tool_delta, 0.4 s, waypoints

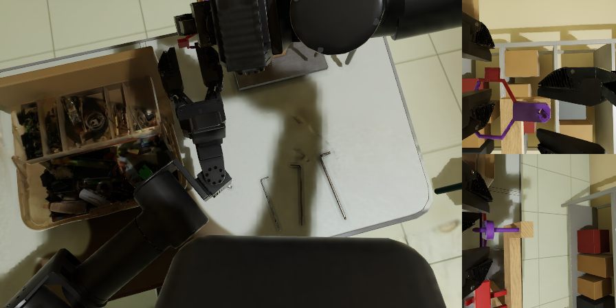R -34 509 354, -19 79 58, 97 5 25, 46. L -84 584 336, -24 -5 97, 97 3 24, 37. Camera 780, 0 97 23, 100 0 0

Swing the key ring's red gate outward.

R499500508500500500501 L500499508501500501499
